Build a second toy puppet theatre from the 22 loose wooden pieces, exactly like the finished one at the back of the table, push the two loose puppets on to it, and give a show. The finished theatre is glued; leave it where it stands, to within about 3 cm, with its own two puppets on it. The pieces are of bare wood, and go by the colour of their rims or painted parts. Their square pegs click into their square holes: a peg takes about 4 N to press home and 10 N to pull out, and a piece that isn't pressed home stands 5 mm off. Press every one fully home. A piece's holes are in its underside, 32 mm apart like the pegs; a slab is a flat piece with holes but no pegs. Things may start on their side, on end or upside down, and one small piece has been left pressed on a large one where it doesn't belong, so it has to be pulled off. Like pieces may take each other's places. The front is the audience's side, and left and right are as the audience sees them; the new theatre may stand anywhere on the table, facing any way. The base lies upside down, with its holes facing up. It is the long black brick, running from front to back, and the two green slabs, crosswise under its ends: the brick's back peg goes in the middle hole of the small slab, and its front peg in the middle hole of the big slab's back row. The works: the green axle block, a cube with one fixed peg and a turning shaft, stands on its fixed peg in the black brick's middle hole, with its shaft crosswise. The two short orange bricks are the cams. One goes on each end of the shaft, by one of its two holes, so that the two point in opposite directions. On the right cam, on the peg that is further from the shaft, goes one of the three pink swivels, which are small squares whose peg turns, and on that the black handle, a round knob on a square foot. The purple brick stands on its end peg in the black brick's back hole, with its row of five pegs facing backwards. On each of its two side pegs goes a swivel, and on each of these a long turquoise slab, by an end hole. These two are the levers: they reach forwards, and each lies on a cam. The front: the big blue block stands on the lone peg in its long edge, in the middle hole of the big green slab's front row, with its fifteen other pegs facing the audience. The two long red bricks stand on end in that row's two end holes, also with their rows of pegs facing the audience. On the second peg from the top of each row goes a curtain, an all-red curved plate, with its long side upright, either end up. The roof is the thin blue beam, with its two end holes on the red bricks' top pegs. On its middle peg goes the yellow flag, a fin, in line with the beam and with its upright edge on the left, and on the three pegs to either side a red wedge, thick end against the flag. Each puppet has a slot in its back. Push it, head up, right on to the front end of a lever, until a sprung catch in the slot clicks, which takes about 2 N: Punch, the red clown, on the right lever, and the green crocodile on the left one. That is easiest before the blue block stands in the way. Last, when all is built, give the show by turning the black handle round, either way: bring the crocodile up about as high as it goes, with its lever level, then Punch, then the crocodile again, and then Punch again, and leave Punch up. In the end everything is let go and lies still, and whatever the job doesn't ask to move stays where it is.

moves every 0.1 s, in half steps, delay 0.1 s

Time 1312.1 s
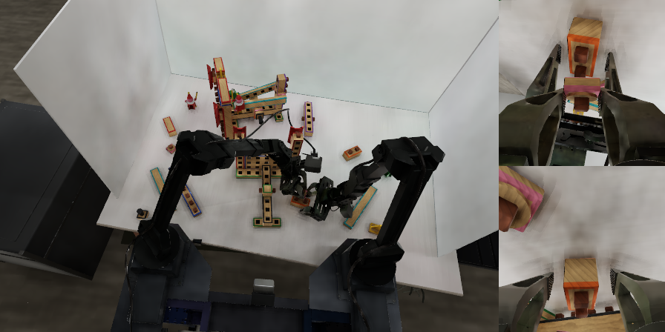C560 R547746352451586515533502594061 L548731355549580466530521593031

R497496495 L507492504
R496498493 L507490504
R496496493 L505492505
R496498493 L507492504
R496498493 L506492507
R497496495 L507492504
R496498493 L507490504
R495498489 L506490507
R496498491 L506492507
R496496493 L507492504
R494496493 L507492504
R496496493 L507492504
R496496491 L507492504
R497496495 L507490504
R496496493 L505492505
R496498491 L505492505
R496498491 L505492503
R496498491 L505494503
R496498491 L505492505
R494496493 L503494503
R494496493 L503494503
R496498491500496502460 L505492503
R494498493500496502460 L503494503
R496498493500498500460 L502494501
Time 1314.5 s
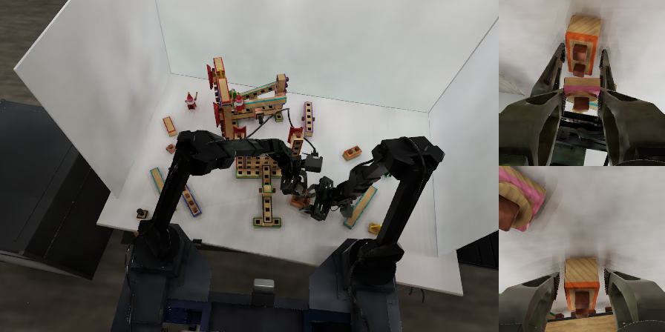C560 R547746353450585516533502595039 L548731355550580466530520593031

R496498493500498500469 L503494503
R498498492500498500469 L502496501
R496498491499498502469 L503494503
R496498491 L503494503
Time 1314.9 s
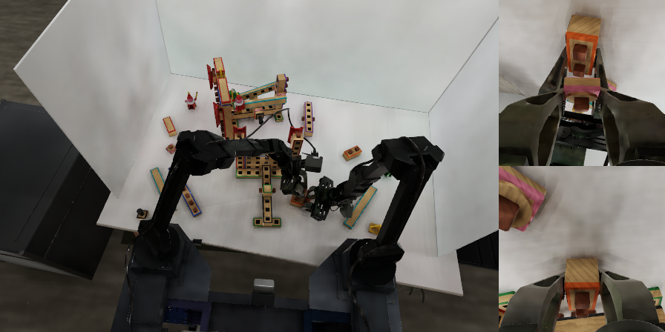C560 R547746353450585516533502594031 L548731355550580466530520593031

R497500488 L503496503
R499500488 L503494503
R499500486498498499490 L505492505
R499500486 L502496501
R499500488 L503494505
